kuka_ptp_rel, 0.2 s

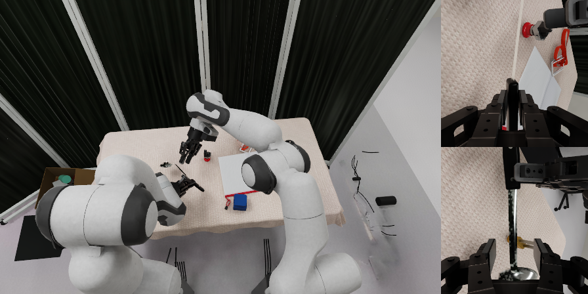R joints 13 54 19 -69 26 93 104, 512 173 136, -65 40 -65, -48 45 75, 40. L joints -9 -2 4 -162 -128 142 25, 408 145 108, 58 -54 -61, 46 -39 80, 13. Camera -105 11 1156, 56 0 -83, 0 -100 0

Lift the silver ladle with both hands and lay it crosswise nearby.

R: PTP_REL {A1 0.45, A2 -0.05, A3 0.44, A4 -2.76, A5 0.19, A6 2.19, A7 -1.30}
R: GRIP(40.5)
L: PTP_REL {A1 0.11, A2 -0.08, A3 0.04, A4 -0.10, A5 -0.15, A6 -0.11, A7 0.17}
L: GRIP(0.0)
